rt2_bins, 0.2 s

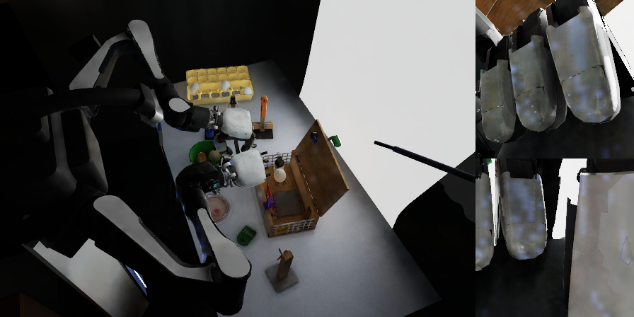R 350 -6 203, 24 89 -38, -97 26 0, 10, tips 34 89 67, 35 53 72, 22 72 5, 35 72 -11, 51 70 -24. L 362 45 181, -4 -53 -85, 97 -21 9, 25, tips 37 -97 71, 37 -45 73, 19 -71 12, 34 -70 -2, 41 -78 -26. Camera 122 -570 1023, 22 56 -80, 93 -37 0

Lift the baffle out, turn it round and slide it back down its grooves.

0 128 128 128 128 128 128 255 128 128 128 128 128 128 128 128 128 128 128 128 128 128 128 128 128 128 128 128 128 255 129 134 126 128 123 126 128 128 128 128 128 128 128 128 128
